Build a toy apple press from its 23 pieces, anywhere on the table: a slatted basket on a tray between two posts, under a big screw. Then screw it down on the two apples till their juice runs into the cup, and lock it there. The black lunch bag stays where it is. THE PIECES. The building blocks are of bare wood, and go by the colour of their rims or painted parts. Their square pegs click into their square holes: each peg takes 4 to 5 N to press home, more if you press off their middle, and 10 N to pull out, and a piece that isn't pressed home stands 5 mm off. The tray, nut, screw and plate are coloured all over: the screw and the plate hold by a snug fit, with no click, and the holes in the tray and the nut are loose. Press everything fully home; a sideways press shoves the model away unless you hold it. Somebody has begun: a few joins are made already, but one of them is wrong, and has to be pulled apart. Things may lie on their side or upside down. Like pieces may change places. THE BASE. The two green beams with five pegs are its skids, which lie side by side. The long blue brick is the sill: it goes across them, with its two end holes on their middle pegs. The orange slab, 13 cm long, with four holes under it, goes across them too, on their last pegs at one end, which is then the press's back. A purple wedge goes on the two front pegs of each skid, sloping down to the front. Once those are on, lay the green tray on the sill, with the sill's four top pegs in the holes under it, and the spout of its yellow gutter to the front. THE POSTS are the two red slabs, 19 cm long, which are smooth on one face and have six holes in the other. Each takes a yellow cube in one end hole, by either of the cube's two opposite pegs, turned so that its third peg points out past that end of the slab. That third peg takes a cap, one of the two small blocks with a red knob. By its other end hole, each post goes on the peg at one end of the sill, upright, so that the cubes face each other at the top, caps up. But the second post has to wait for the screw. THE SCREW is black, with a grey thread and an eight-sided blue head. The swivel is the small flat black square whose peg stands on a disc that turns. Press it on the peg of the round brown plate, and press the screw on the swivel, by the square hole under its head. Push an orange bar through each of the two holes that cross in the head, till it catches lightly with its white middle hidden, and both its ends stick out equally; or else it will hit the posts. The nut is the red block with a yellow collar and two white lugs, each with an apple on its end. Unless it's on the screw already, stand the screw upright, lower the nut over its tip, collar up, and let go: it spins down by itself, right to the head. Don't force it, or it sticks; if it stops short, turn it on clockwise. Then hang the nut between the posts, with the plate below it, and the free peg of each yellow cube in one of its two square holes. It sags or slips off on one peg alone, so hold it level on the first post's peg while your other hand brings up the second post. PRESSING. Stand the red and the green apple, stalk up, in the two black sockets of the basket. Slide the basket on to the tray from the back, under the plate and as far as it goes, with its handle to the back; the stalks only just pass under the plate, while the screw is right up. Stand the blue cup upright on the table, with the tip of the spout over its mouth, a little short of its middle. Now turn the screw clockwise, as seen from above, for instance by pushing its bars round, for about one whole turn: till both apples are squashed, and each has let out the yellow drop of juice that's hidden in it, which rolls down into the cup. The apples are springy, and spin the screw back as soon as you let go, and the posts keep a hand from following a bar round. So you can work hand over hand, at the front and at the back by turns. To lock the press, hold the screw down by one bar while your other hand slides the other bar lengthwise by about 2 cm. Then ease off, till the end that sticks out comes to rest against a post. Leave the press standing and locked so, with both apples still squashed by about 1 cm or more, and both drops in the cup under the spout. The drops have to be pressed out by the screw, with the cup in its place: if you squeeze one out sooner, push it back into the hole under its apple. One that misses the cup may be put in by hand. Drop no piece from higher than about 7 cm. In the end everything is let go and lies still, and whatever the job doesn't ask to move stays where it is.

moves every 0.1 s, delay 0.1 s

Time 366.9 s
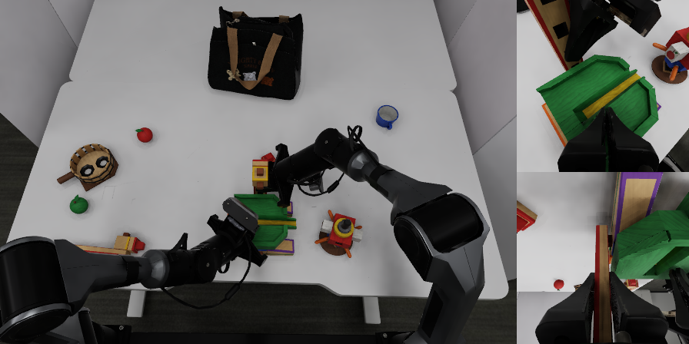C564 R503691336438578502499501400016 L500693312547572552576498435000

R499501494497499500490 L487532480490503508500
R499502494497499500490 L487531480490503508500
R499502494497499501490 L487532479490503508500
R499501494498498501490 L486533479490503508500
R499501494498498500490 L486533479490503508500
R499502494497499500490 L486532479490503508500
R499502495497499501490 L486532479490503508500
R499501494497498501490 L486532480490503508500
R499501494 L487532479490503508500
R499501494497499500490 L487533479490503508500
R499502494497499500490 L487533479490503509500
R499502494497499501490 L486532479490503509500
R499501495498498501490 L486532479490503508500
R499501495 L486533479490503508500
R499501494497499500490 L486533479490503508500
